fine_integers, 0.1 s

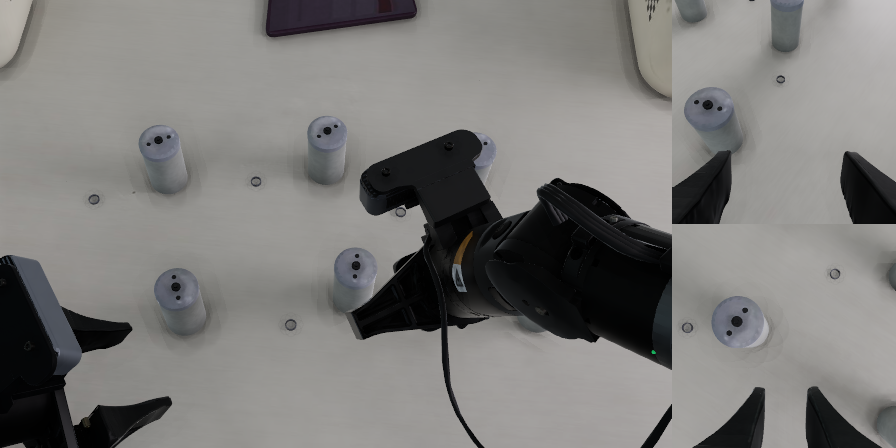R 260 -98 108, 35 17 -92, 44 -90 0, 24. L 188 123 101, 38 -68 -63, -86 -50 1, 61. Camera -2 -6 701, 46 -3 -89, -1 -100 3
25955,-9762,10766,-29174,-6732,-5919,2400,18832,12304,10057,21676,-12345,10252,6117

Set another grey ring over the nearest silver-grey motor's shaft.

26358,-3014,11591,-29999,-3362,-6723,2492,18820,12308,10048,21678,-12344,10247,6232
